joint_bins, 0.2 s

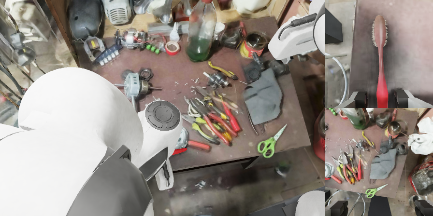R joints 0 -38 0 -158 0 119 45, 329 -311 305, -1 -1 -100, 0 -100 1, 78. L joints -34 21 -4 -150 25 168 -102, 302 43 18, 1 8 -100, 100 -9 0, 31. Camera 91 100 819, 39 -14 -91, -35 -94 0

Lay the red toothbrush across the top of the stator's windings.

128 128 128 128 128 128 128 255 128 129 128 128 128 128 128 0
